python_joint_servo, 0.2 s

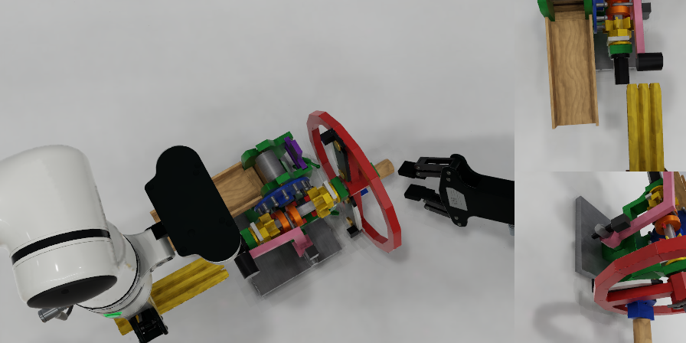R joints 11 104 -97 -59 102 56 -167, 372 -141 74, 42 74 -53, 56 25 79, 29. L joints -65 -68 143 110 -85 -77 -9, 257 167 175, 0 0 -100, -92 -39 0, 13. Camera 165 64 935, 27 -3 -96, -11 -99 0
right.servo_j([0.187, 1.808, -1.686, -1.022, 1.772, 0.983, -2.915])
right.gripper.move(0.029)
left.servo_j([-1.138, -1.182, 2.499, 1.912, -1.477, -1.351, -0.157])
left.gripper.move(0.013)

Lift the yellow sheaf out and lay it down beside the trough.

right.gripper.move(0.031)
left.servo_j([-1.034, -1.274, 2.609, 1.875, -1.319, -1.264, -0.143])
left.gripper.move(0.000)
